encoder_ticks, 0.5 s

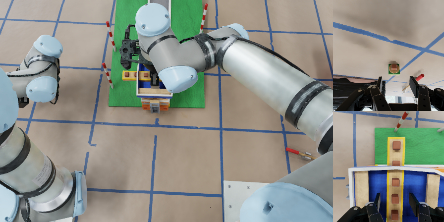R joints 120 -80 106 -123 -94 -63, 432 4 171, 14 2 -99, 99 3 14, 59. L joints -76 -102 -133 -41 135 80, 369 522 66, -25 66 -71, -94 -35 0, 59. Camera -4 -44 900, 39 1 -92, 5 -100 1
3410,1136,3255,644,976,1336,59,1181,884,536,1584,3585,2960,59

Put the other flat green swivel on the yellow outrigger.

3413,1107,3224,701,976,1339,60,1181,884,536,1584,3585,2960,59
